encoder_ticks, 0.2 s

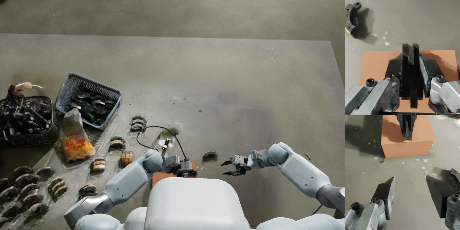R joints -24 31 -47 77 24 15 -52, 357 -200 148, -4 70 -72, 100 6 0, 42. L joints 48 -64 18 -81 6 18 47, 350 -54 87, 3 -66 -75, -100 -7 1, 19. Camera -1 30 1442, 45 2 -89, 3 -100 -1
1770,2398,1515,2926,2325,2216,1461,42,2598,1319,2257,1126,2119,2249,2588,19

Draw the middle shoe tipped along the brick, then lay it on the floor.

1770,2398,1515,2926,2325,2216,1461,42,2544,1290,2320,1071,2197,2440,2612,0
